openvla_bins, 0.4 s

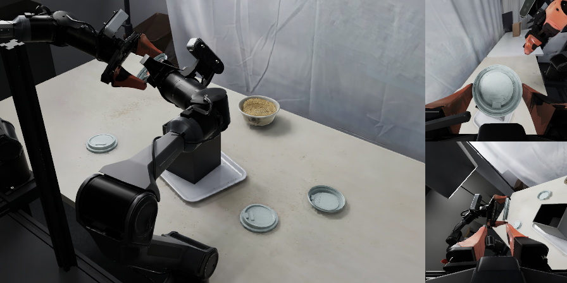R -104 -134 1008, -47 -37 80, 62 51 60, 40. L -143 -164 1134, 90 43 -1, -35 72 -61, 90. Camera 834, -1 -82 -57

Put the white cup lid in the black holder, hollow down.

128 128 128 128 128 128 104 128 129 114 131 141 125 224
